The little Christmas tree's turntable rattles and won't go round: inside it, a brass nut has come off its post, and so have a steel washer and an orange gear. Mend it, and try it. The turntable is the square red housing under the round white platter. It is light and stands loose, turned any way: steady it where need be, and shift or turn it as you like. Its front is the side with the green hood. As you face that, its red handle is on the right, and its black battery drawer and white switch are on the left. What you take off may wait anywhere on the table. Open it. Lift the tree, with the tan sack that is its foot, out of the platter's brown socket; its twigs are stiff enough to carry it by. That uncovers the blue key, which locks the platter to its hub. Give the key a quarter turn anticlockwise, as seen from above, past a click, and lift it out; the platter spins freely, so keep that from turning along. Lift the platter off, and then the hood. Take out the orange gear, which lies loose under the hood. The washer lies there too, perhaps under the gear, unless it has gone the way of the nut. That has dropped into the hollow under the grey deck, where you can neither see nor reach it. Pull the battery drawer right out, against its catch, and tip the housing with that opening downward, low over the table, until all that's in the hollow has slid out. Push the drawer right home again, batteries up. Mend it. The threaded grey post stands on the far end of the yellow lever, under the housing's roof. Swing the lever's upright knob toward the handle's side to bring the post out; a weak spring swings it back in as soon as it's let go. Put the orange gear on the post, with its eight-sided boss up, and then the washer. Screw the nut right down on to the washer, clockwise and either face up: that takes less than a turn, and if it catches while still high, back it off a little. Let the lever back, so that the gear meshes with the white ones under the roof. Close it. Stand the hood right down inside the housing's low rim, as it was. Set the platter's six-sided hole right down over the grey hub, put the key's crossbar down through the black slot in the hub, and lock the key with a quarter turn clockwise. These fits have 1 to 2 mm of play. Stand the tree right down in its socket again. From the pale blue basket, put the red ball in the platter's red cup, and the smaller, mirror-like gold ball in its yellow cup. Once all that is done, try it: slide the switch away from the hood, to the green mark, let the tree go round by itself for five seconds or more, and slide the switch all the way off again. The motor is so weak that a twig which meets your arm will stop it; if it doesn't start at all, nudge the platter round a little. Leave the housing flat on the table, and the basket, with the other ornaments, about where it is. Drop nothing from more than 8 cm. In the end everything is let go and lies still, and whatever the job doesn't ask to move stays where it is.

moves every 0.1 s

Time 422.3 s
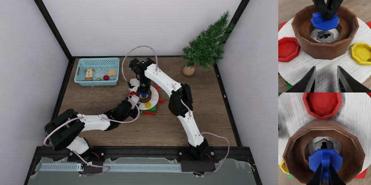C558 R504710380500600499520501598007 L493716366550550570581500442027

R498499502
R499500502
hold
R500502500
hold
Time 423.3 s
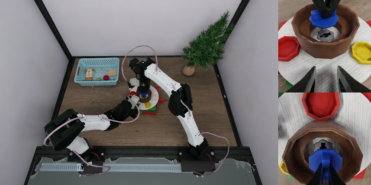C558 R504710381500600500520500598007 L493716366550551570581500442027

hold
hold
R500501499 L505499498500492500473
R500503497 L509499495500484500473
R500504497500500499494 L513498494500476500485
R500504496 L518495496501471499500
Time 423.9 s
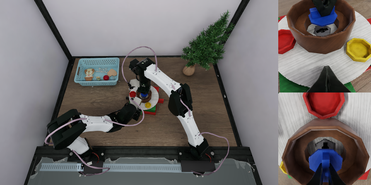C558 R504711380501600498520502598007 L496717362542553574587502450000

R498501499 L514494503502467498500
R499501499 L507495505502467498500
R499500500 L500497505502472499500
R499500501 L497499504502475500500
R499499501 L498499502502478501500
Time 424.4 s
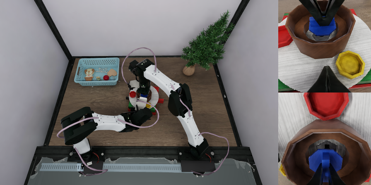C558 R504712379502600498520502598007 L501716363519552583597500477000

R499500501 L500501501502482501500
R499501501 L500502500502487501500
R499500501 L498504500502490501500
R499499501 L499504501503491501500
R499498501 L502501501503493500500
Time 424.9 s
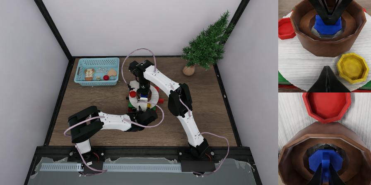C558 R504714380502600498520502598007 L501718363509553585599500489000

R500497500 L503500501503495501500
R500494500 L502500500502497501500
R500494500 L502500500502498502500
R500494500 L502500500502498502500
R500494500 L502500500502498502500
